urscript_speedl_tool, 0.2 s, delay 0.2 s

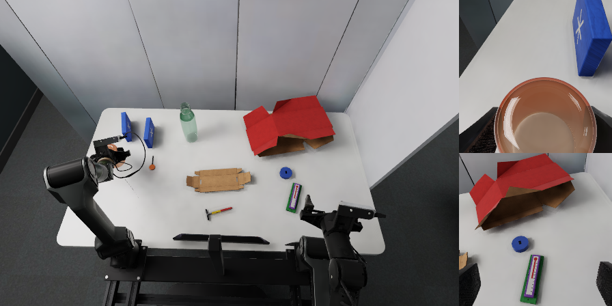R 281 714 260, 10 46 88, 98 11 -17, 94. L -489 908 546, -27 61 74, 94 0 35, 65. Camera 978, 0 86 51, 100 0 0

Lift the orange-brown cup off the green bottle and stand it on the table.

speedl(in_tool([0.000, 0.000, 0.000, 0.00, 0.00, 0.00]), a=5) # right
rq_move(0) # right
speedl(in_tool([-0.006, 0.003, 0.001, 0.01, -0.03, 0.01]), a=5) # left
rq_move(20) # left
